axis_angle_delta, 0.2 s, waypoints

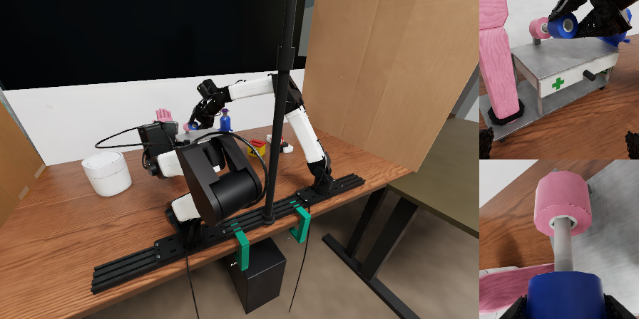R 481 108 202, 54 51 -67, -12 -74 -66, 42. L 282 214 213, 87 -44 -21, -45 -90 0, 76. Camera -386 284 528, 77 -37 -51, -43 -90 0

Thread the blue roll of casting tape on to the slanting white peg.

right position: 0.4 0.1 -0.2; rotation: 0.14 -0.08 0.99 0.1; gripper: 3.1
left rotation: -0.10 0.06 -0.99 0.1
